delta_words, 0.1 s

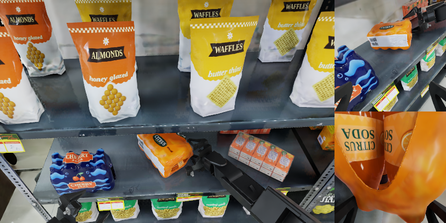R 86 810 642, -60 24 76, -15 -97 19, 84. L -234 696 345, 52 29 81, 77 25 -59, 99. Camera 869, -1 68 73, 100 2 0

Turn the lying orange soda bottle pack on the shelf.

R left 3 up 1 tipaway 0 close 24 L right 0 open 1
